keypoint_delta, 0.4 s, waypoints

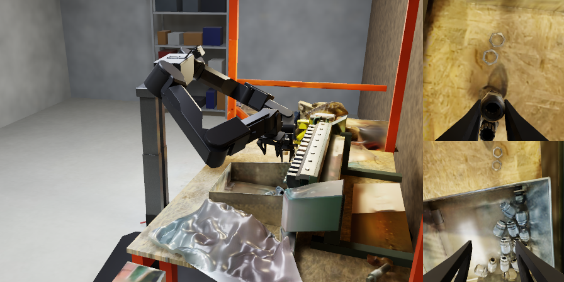R 245 611 1528, 11 98 18, 87 0 -50, 52. L 349 746 1740, -8 88 -48, -98 3 22, 28. Base. Camera 797, 0 34 94, 100 0 0

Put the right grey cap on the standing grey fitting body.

R500500500500500500500500500 L501508497522499495468501507 B500500500
